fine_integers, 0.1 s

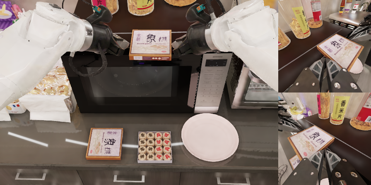R 628 -45 337, 58 55 -61, 69 -73 0, 0. L 632 91 336, 57 -55 -60, -70 -71 -1, 0. Camera 2 0 847, 65 7 -75, 5 -100 -5
62798,-4479,33713,-23750,-9458,-11759,0,63238,9115,33621,23598,-9683,11805,0

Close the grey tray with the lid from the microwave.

57700,-4495,33895,-23530,-9601,-11808,0,57939,8521,33663,23511,-9896,11740,0
